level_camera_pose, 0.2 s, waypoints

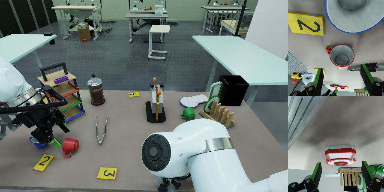R 181 525 354, 46 77 45, -69 0 72, 85. L -311 497 433, 47 88 -10, 2 10 99, 77. Camera 563, 0 57 83, 100 -1 0
R545631338546577545431500572085 L422624358547588490502510599077

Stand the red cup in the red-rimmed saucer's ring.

R544624337546577544431500572085 L425632358547587490502510599078
